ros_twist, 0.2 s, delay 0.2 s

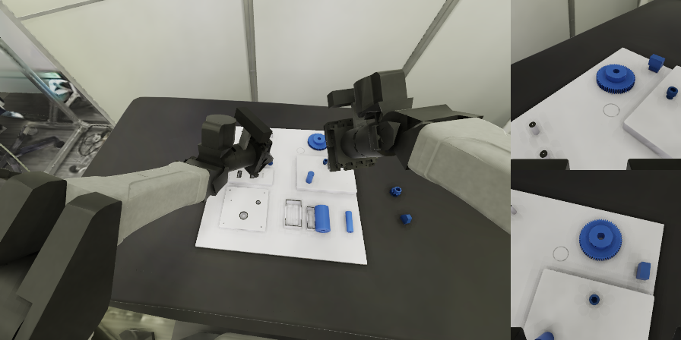R 488 -142 85, 56 12 -82, 22 -98 1, 39. L 535 25 34, 60 -68 -42, -75 -66 -1, 8. Camera 191 13 515, 54 8 -84, 8 -100 -4

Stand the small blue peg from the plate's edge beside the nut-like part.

right_twist: {linear: {x: 0.027, y: 0.010, z: -0.009}, angular: {x: 0.00, y: 0.01, z: 0.00}}
right_gripper: {position: 0.038}
left_twist: {linear: {x: 0.005, y: -0.001, z: 0.014}, angular: {x: -0.01, y: -0.04, z: 0.00}}
left_gripper: {position: 0.000}
